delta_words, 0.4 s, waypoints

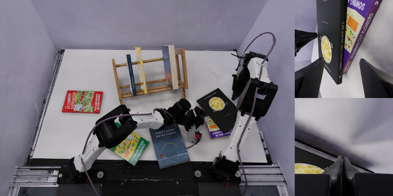R 464 908 544, -1 100 -6, 95 0 -30, 0. L 268 887 406, 90 44 -3, -43 84 -33, 58. Camera 953, 0 86 51, 100 0 0

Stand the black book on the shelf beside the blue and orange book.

R right 8 down 5 near 6 tipnear 2 tipleft 1 L right 10 up 8 away 1 tipaway 2 cw 3 tipright 1 open 1
